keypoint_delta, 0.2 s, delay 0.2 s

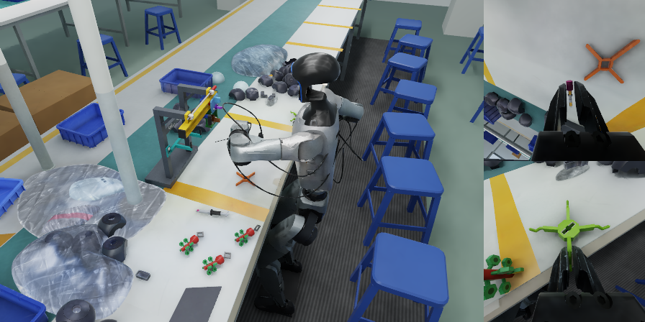R 314 875 1405, -53 59 61, 79 9 61, 6. L 3 812 1037, 4 95 31, -11 31 -94, 9. Camera 893, 0 63 78, 100 0 0

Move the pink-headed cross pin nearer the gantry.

R500500500504501503495500496 L484526432521501430536517408
